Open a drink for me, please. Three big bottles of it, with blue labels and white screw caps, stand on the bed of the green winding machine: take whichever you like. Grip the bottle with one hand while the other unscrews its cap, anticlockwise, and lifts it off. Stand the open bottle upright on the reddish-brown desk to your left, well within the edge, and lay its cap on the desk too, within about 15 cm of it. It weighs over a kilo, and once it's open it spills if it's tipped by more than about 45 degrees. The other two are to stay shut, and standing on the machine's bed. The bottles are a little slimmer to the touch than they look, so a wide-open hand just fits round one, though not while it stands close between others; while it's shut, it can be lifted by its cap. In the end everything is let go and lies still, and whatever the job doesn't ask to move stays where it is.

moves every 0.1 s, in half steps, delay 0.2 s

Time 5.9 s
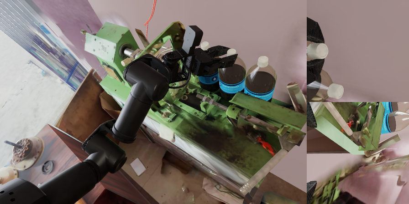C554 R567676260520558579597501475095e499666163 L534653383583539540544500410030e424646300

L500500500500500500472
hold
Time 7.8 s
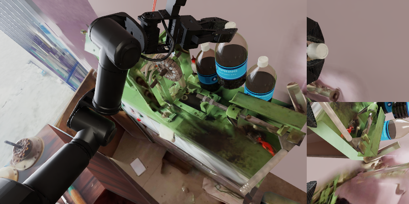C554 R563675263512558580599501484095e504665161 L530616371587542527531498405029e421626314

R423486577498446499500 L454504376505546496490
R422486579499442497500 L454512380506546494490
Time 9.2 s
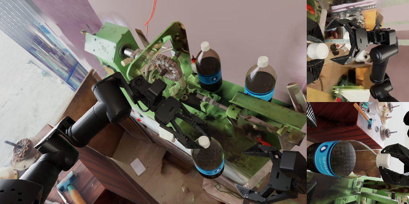C554 R512678292420547536542501591095e541657186 L499655300565541436430499428030e382644304

R494496506e512490503 L498498487500506496490
R500496504e514490497 L501490494
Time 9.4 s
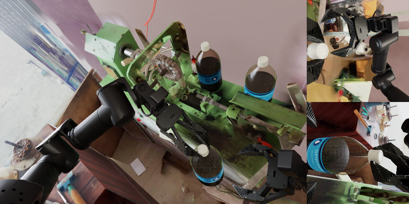C554 R510679292417546532537501593095e541657188 L498659297562540433427498432030e382645303

R505496503 L503484495
R502496504 L502484497
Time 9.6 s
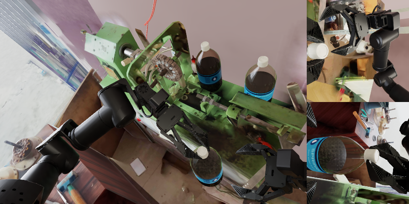C554 R509679292416544530534500594095e542657189 L497660295560541432426498433030e382646303

R502496504 L502484497
R502496504 L502484497
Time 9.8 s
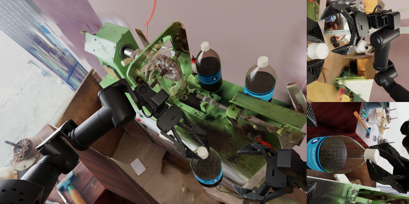C554 R510679292416545530534500594095e542656189 L497660295560541432426498433030e382646302

L502486497
L503490499
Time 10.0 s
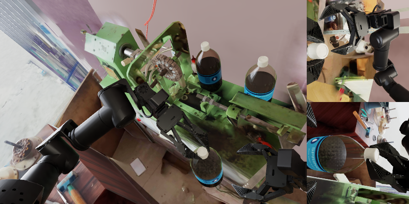C554 R510679292416544531534500594095e542656189 L497660295560540431425499434030e382646302

L503494499
L502496501
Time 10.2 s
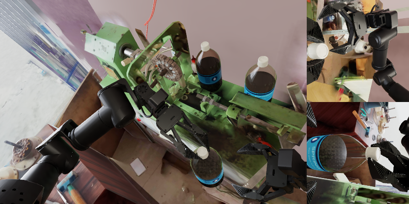C554 R510679292416544531535500594095e542656189 L497659295561540431425499434030e382646302

hold
hold
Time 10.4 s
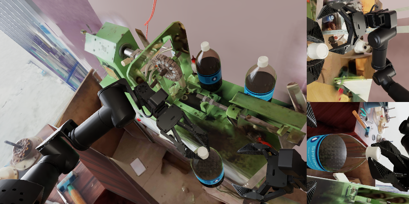C554 R510679292416544531535500594095e542656189 L497659295561539431425500434030e382646302

hold
hold
hold
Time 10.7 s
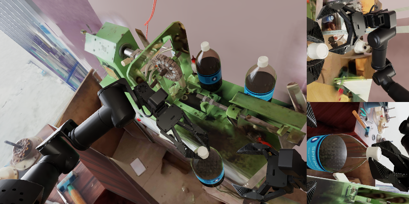C554 R510679292416544531535500594095e542656189 L497658295561539431425500434030e382646302

R489504503
R481510505
R456520511
R438528516
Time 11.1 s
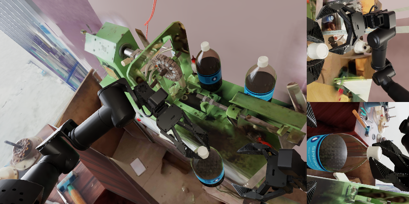C554 R509680293416544532536500593095e542657189 L497658295561539431425500434030e382646303

R429532517
R430530518
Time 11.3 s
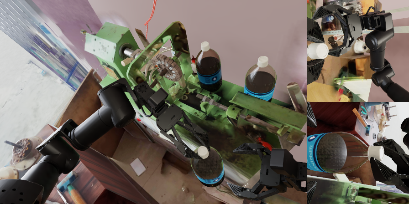C554 R505682294416544532536500593095e540658189 L497658295561539431425500434030e382646303

R434528520
R436528520
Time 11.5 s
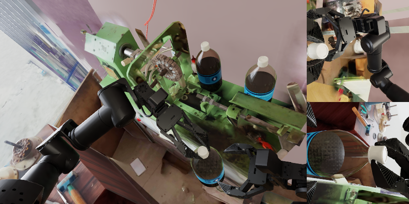C554 R499685296416544532536500593095e538660191 L497658295561539431425500434030e382646303

R453522516
R466514510
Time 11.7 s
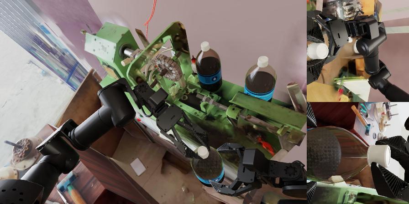C554 R493688298416544532536500593095e535661192 L497658295561539431425500434030e382646303

R482506506500500500460
R492500502500500500460
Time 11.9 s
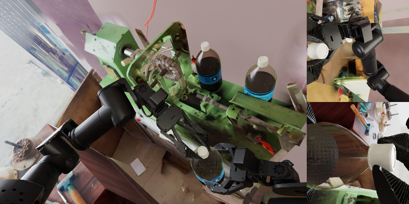C554 R488691300416544532535500594095e533662193 L497658295561539431425500434030e382646303

R497498501500500500460
R496498500500500500460
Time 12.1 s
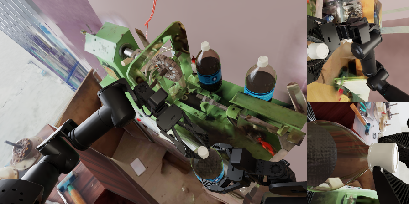C554 R487691300416544532536500593089e533662194 L497658295561539431425500434030e382646303

R496498500500500500460
R496498500500498500460
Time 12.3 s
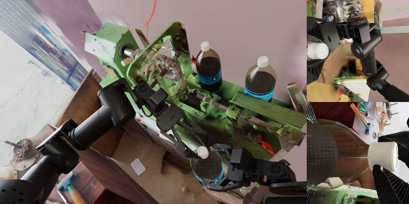C554 R487691300416544532536500593086e533662194 L497658295561539431425500434030e382646303

hold
hold
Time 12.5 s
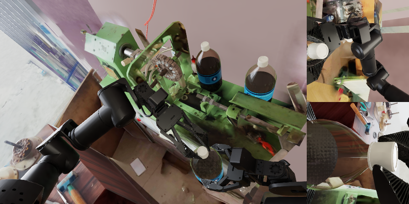C554 R487691300416544532536500593086e533662193 L497658295561539431425500434030e382646303

R496498500
hold
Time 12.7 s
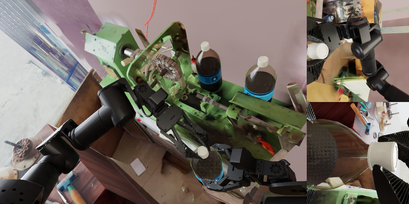C554 R487691300416544532536500593086e533662194 L497658295561539431425500434029e382646303

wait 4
R499498502500504500490 L500500500500496500490
R501498503500510500490 L500500500500492500490
R502496504502518501490 L501502503500482500490
R504496505500526500490 L501504503500472500490
